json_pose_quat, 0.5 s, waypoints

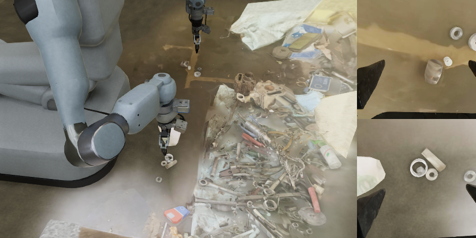R 243 -88 98, 1 0 -100, 0 -100 0, 101. L 307 654 105, 0 1 -100, 17 -98 0, 101. Camera 386 -845 1000, -9 71 -70, 99 11 -1
{"right": {"position": [0.243, -0.088, 0.098], "rotation": [0.000, 1.000, 0.001, 0.004], "gripper": 0.101}, "left": {"position": [0.307, 0.654, 0.105], "rotation": [0.003, -0.996, -0.087, -0.001], "gripper": 0.101}}

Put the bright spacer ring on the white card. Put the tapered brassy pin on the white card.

{"right": {"position": [0.244, -0.087, 0.094], "rotation": [0.001, 0.998, -0.060, 0.000], "gripper": 0.097}, "left": {"position": [0.302, 0.645, 0.098], "rotation": [0.002, -1.000, -0.018, 0.003], "gripper": 0.088}}
